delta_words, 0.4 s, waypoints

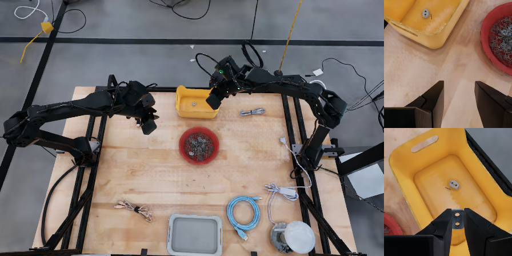R 81 854 559, -52 81 29, 53 4 85, 8. L -149 852 461, 55 79 27, 43 1 -90, 22. Camera 1015, 0 91 43, 100 0 0

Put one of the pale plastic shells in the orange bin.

R left 46 down 91 away 42 tipnear 8 cw 2 tipright 15 close 8 L left 11 up 1 near 9 cw 1 tipright 1 close 1
